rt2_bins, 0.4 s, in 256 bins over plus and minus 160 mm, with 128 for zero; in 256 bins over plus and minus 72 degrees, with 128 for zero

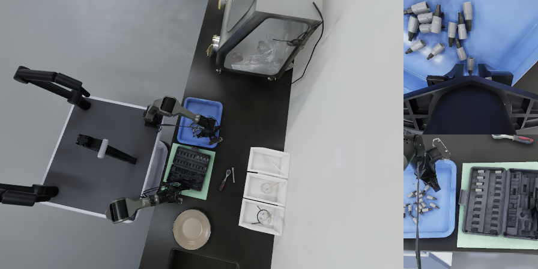R 267 -75 30, 3 35 -94, 100 5 5, 0. L 388 264 23, 1 1 -100, 82 58 1, 21. Camera 400 -88 1337, -4 25 -97, 98 20 1

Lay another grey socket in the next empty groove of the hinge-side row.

0 128 128 128 128 128 128 255 128 128 128 128 128 128 244
